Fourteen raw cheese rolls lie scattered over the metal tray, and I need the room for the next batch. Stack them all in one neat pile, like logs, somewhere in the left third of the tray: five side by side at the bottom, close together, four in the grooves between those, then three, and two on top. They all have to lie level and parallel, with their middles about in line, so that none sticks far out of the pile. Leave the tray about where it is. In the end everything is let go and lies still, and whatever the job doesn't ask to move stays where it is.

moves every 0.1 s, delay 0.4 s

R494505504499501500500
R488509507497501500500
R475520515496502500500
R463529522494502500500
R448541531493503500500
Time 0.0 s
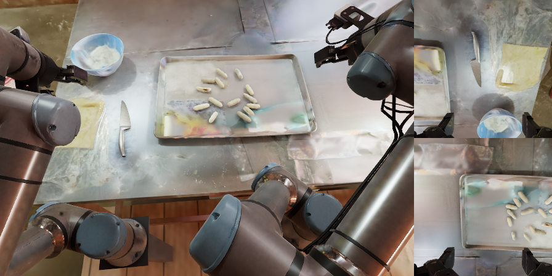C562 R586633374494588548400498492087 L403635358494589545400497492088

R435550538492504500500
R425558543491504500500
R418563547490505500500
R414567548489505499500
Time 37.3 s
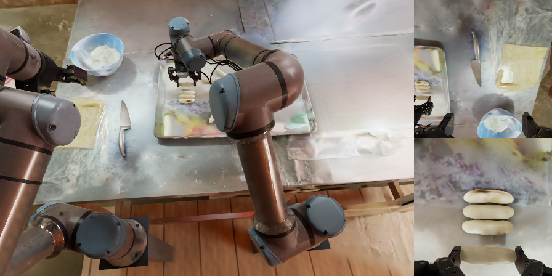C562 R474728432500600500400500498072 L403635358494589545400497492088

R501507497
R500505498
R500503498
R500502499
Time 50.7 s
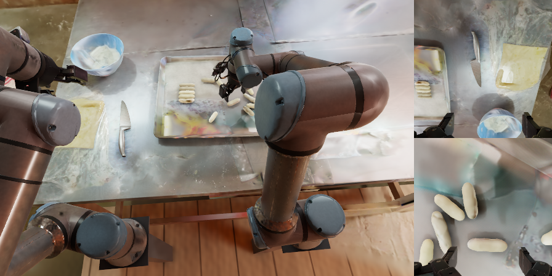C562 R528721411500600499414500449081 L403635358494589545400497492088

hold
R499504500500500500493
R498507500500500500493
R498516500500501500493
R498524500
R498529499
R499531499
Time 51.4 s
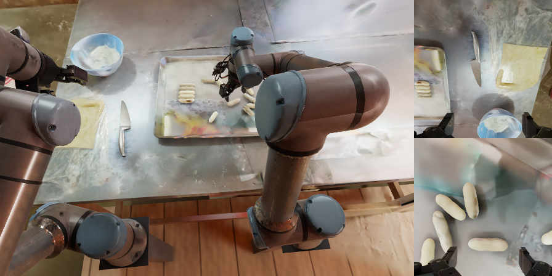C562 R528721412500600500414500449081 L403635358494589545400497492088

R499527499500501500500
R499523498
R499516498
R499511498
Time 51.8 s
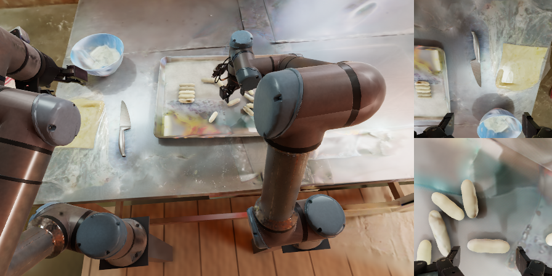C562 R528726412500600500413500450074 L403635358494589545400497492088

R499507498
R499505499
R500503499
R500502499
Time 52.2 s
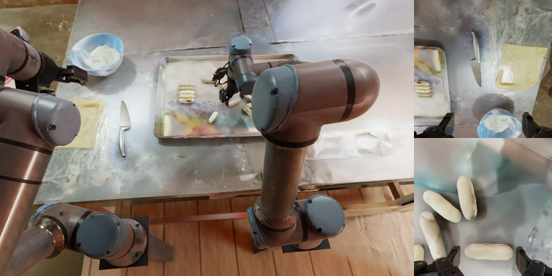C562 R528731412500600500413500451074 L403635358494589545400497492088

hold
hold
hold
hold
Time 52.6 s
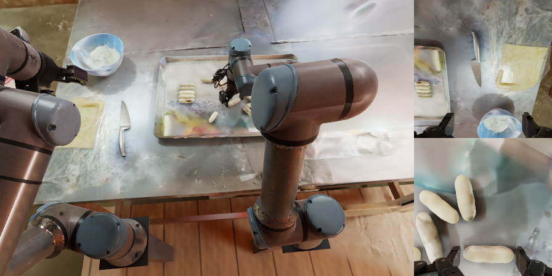C562 R527732412500600500413500451074 L403635358494589545400497492088

R500499500500500500460
R500499500500500500460
R500499500500500500460
R500498501
R500498501500500500460
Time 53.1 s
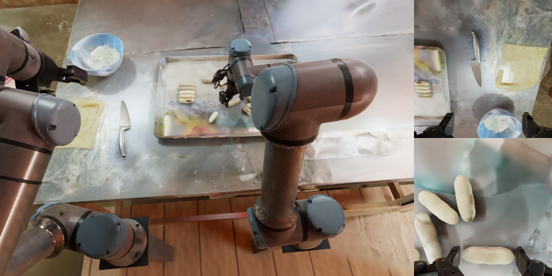C562 R527732411500600500413500451074 L403635358494589545400497492088

R500498501500500500460
R500493501500500500460
R500487501
R496471501500502500490
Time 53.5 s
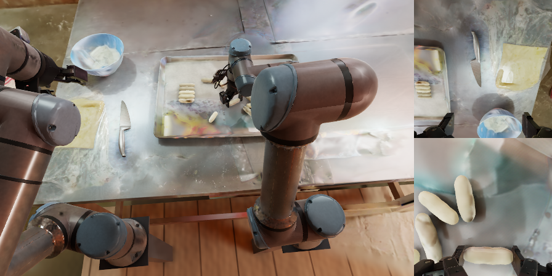C562 R527732411500600500413500451063 L403635358494589545400497492088

R493457502
R468454506500507500490
R444455510500511500490
R419466514501516500490
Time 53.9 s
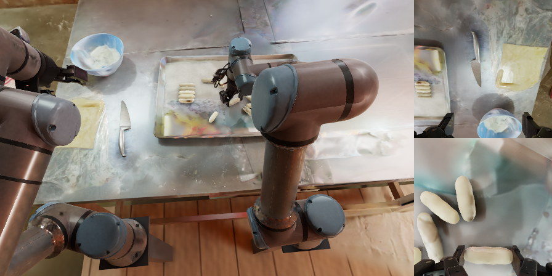C562 R527729412500600499413500451063 L403635358494589545400497492088

R400478517501520500490
R392491518500523500490
R388500519500525500490
R397506517500526500490
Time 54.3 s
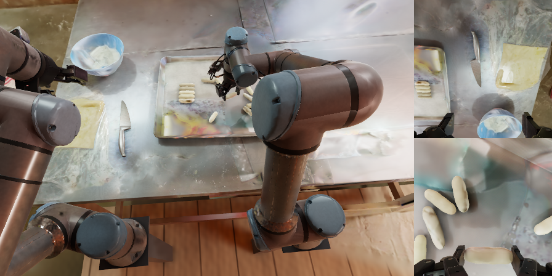C562 R516718414500600500409500458063 L403635358494589545400497492088

R408510515500525500490
R429512511500523500490
R447513508499520500490
R466511505499514500490
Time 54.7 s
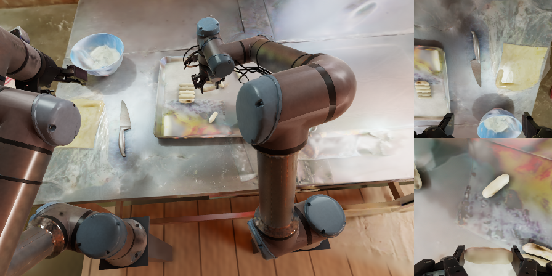C562 R491716419500600500403500477063 L403635358494589545400497492088

R480509503499509500490
R490506501500505500490
R495505500
R498504500
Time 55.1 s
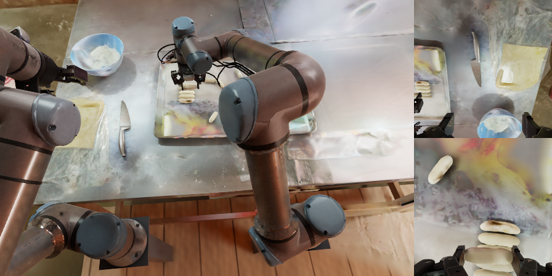C562 R476718422500600500400500494063 L403635358494589545400497492088

R499503500
R500502500
hold
hold
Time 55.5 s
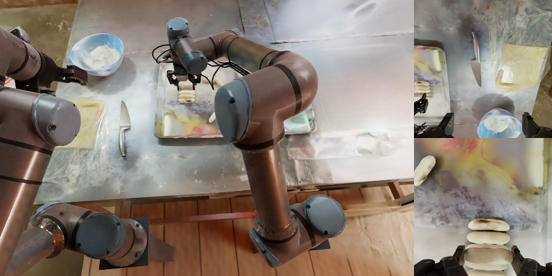C562 R474719422500600500400500497063 L403635358494589545400497492088

hold
hold
hold
hold
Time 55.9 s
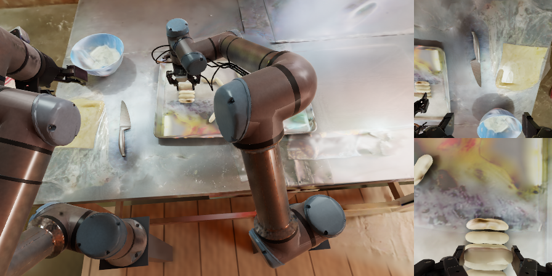C562 R474720422500600500400500497063 L403635358494589545400497492088

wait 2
R500500497
R500501493
R500505488
R500509485500499500490
R499514486
R499517488
R499517492
R499516495
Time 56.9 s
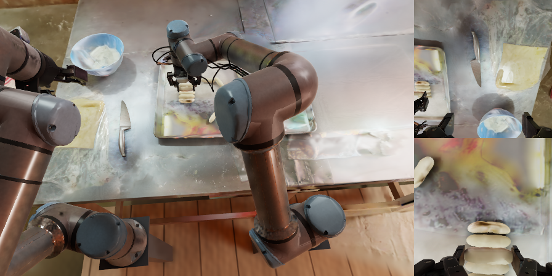C562 R475721420500600500400500497063 L403635358494589545400497492088

R499514497
R499512498500499500490
R499509499
R499506499
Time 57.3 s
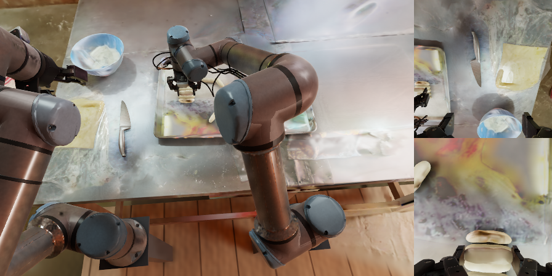C562 R475724417500600500400500496063 L403635358494589545400497492088

R499504499
R499503499
R499502500
R499502500
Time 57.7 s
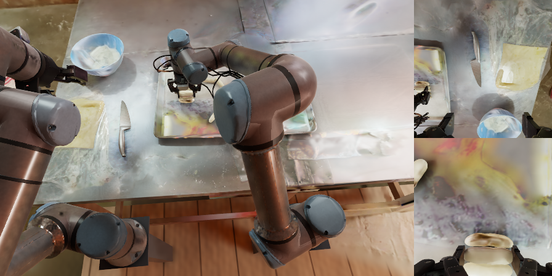C562 R475727417500600500400500495063 L403635358494589545400497492088

hold
hold
hold
hold
R500499500500500500519
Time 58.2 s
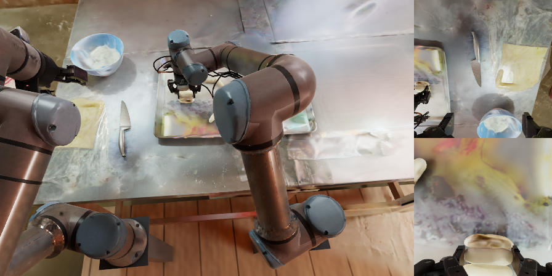C562 R475727417500600500400500495063 L403635358494589545400497492088

R500499500500500500519
R500499500500500500519
R500499500500500500519
R500493500500500500513
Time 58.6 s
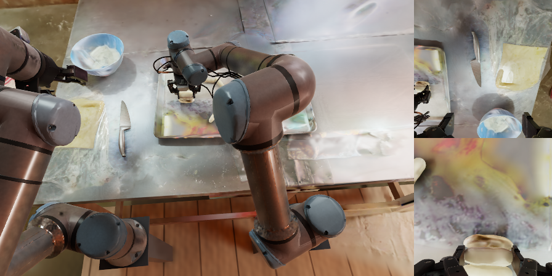C562 R474728417500600500400500495063 L403635358494589545400497492088

R500487500
R508474504500502500500
R515463509500505500500
R538464523500514500500
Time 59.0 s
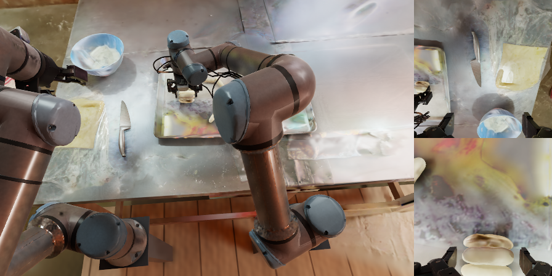C562 R474727417500600500400500495082 L403635358494589545400497492088

R559469536500523500500
R578478548500533500500
R591486555500541500500
R599493560500549500500
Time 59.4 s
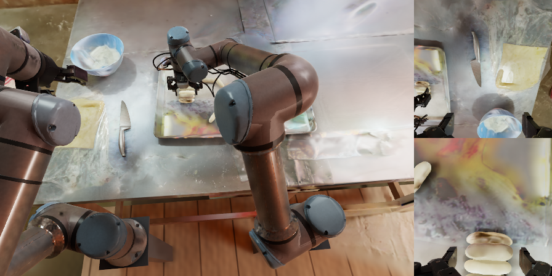C562 R476722418500600500400500497082 L403635358494589545400497492088

R603498562500553500500
R603502562500556500500
R602506561500557500500
R592510554500556500500
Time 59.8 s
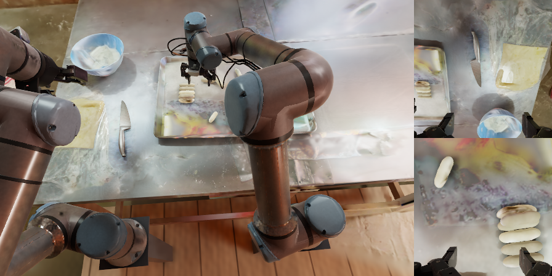C562 R498717431500600500405500530082 L403635358494589545400497492088

R582512548500554500500
R563513536500547500500
R547513527500541500500
R530510517500529500500
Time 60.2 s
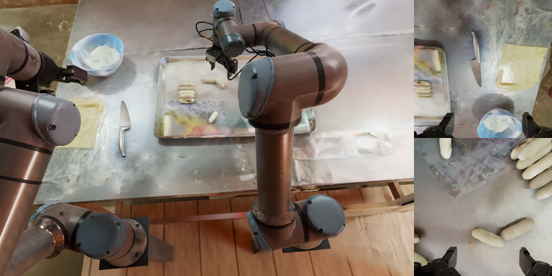C562 R522717445500600500429500570082 L403635358494589545400497492088

R518507510500519500500
R510505506500510500500
R505503503500505500500
R503502502
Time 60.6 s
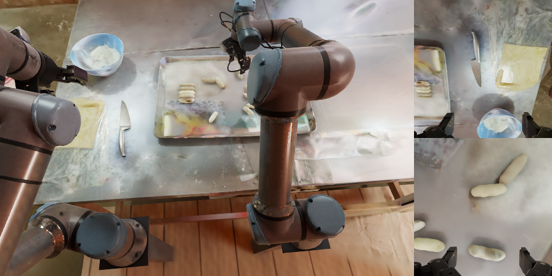C562 R534720453500600500457500590082 L403635358494589545400497492088

R502501501
hold
hold
hold
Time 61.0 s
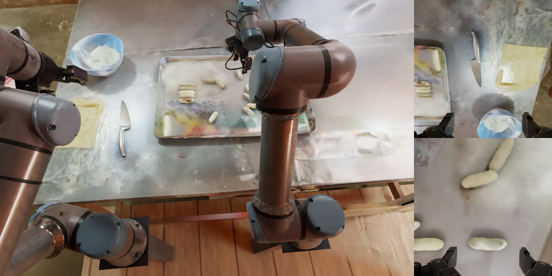C562 R536721453500600500462500593082 L403635358494589545400497492088

hold
hold
R499504500
R498507499
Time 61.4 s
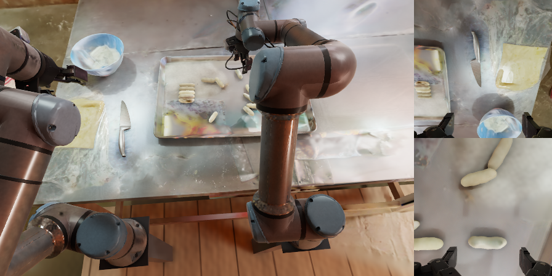C562 R536721454500600500463500593082 L403635358494589545400497492088

R498516499
R498524499
R498528499
R498529499
R499525499
R499521499
R499514499
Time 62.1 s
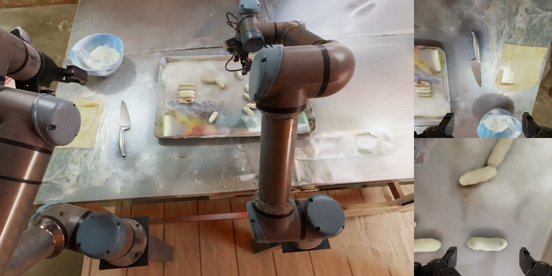C562 R536726454500600500463500593082 L403635358494589545400497492088

R499509499
R499505499
R499503499
R499502499
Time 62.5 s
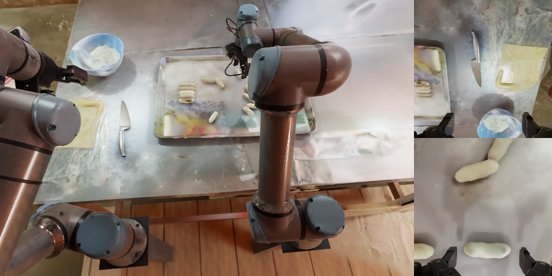C562 R536731454500600500463500593082 L403635358494589545400497492087

hold
hold
hold
hold
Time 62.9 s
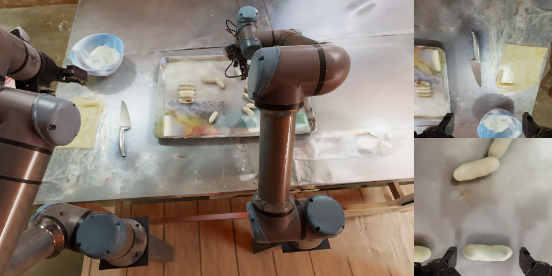C562 R536732454500600500463500593082 L403635358494589545400497492087

hold
R500499500500501500460
R500499500500501500460
R500499500500501500460
hold
R500498500500500500460
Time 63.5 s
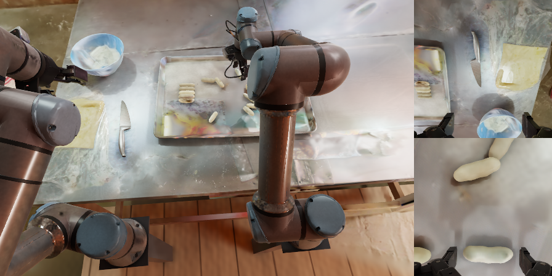C562 R536732454500600500463500593082 L403635358494589545400497492087

R500498500500500500460
R500492500500500500460
R500486500500500500460
R497471499501498500490
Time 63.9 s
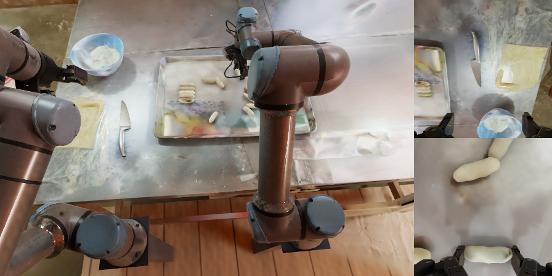C562 R536732454500600500464500593062 L403635358494589545400497492087

R494457498501495500490
R471454489501486500490
R450454479500478500490
R427465469500467500490
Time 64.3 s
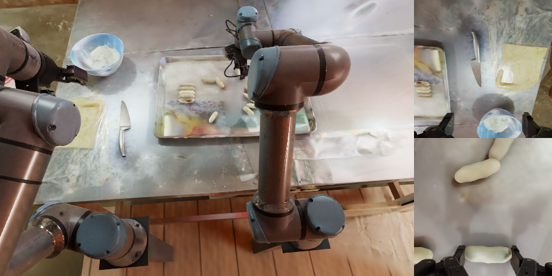C562 R536729453500600499463501593062 L403635358494589545400497492087

R410475462500459500490
R399486457500452500490
R393493454500448500490
R393499454500445500490
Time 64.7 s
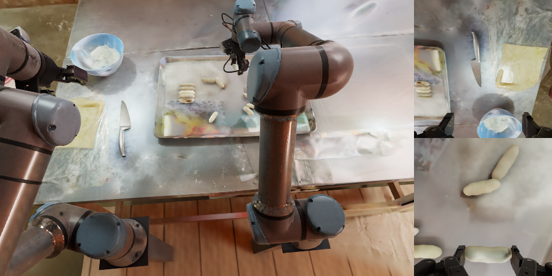C562 R528720450500600500452500588062 L403635358494589545400497492087

R395503455500444500490
R407507459500445500490
R417510463500447500490
R437511472500454500490
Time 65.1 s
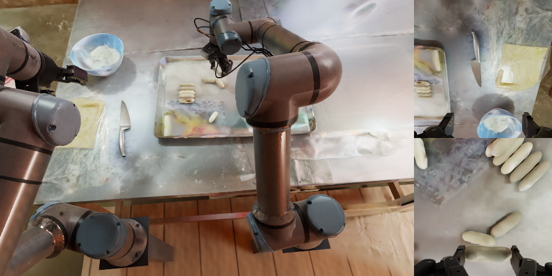C562 R504716440500600500422500563062 L403635358494589545400497492087

R453512479500459500490
R470510487500471500490
R482507493500481500490
R491505497500490500490
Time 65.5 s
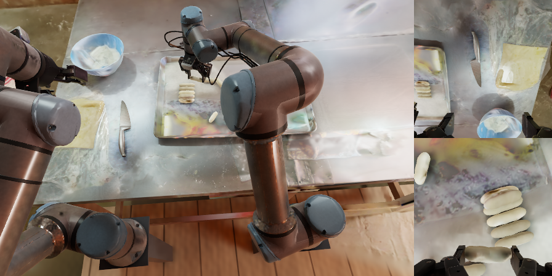C562 R482717431500600500403500522062 L403635358494589545400497492087

R495503499500495500490
R498503500
R499502500
R500502500
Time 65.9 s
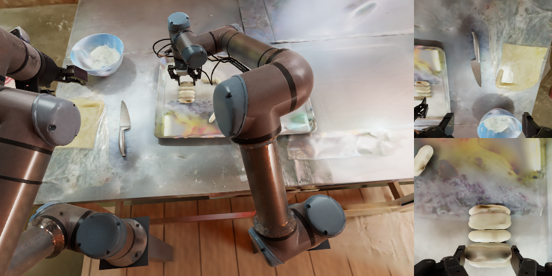C562 R475719428500600500400500500062 L403635358494589545400497492087

hold
hold
hold
R501502497
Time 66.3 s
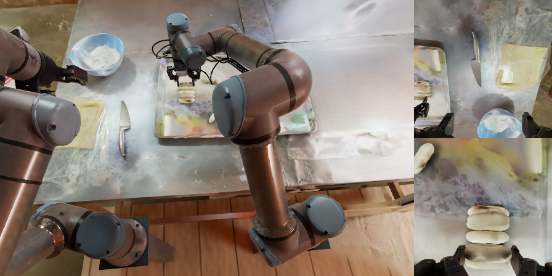C562 R474719428500600500400500497062 L403635358494589545400497492087

R501503493
R501508490
R500511487
R500513488
R500514490
R500514493
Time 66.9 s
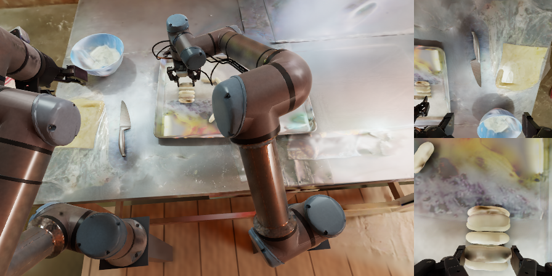C562 R474721427500600499400500497062 L403635358494589545400497492087

R500512495
R500510496
R500509497
R500506498
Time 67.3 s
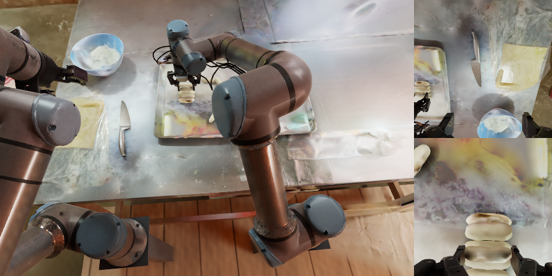C562 R474724424500600499400500497062 L403635358494589545400497492087

R500503499
hold
hold
hold
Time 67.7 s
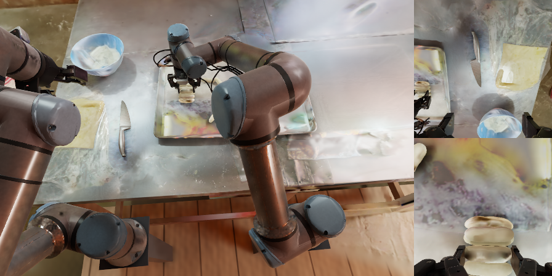C562 R474727423500600500400500497062 L403635358494589545400497492087

R500500499500500500516
R500500499500500500516
R500500499500500500516
R500500499500500500516
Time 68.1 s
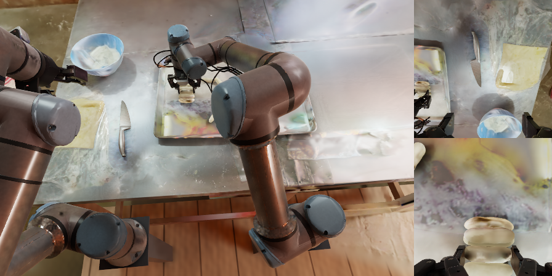C562 R474727423500600500400500497062 L403635358494589545400497492087

R500493500500500500512
R500486500
R508473498500502500500
R516461496501503500500
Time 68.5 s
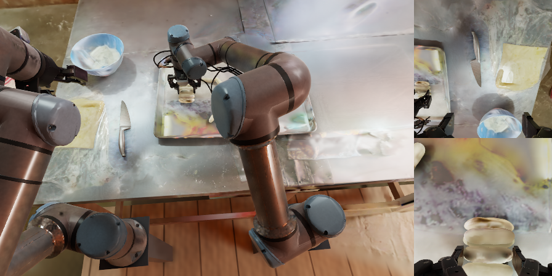C562 R474727423500600500400500497078 L403635358494589545400497492087

R542463488501510500500
R567468480500516500500
R588478472500523500500
R603486468500529500500
